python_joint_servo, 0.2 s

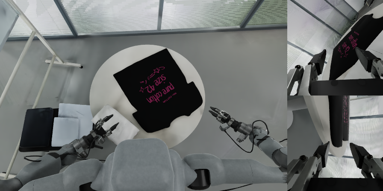R joints -52 -12 -45 86 -41 34 66, 336 -443 43, 70 67 -26, 25 12 96, 45. L joints 25 19 66 -134 15 -35 -36, 276 151 170, 62 -78 -8, -54 -35 -76, 61. Camera 49 -16 1133, 35 0 -94, -5 -100 -2
right.servo_j([-0.901, -0.204, -0.782, 1.493, -0.721, 0.592, 1.151])
right.gripper.move(0.045)
left.servo_j([0.444, 0.333, 1.144, -2.345, 0.256, -0.608, -0.626])
left.gripper.move(0.061)

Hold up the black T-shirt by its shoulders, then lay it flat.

finish()
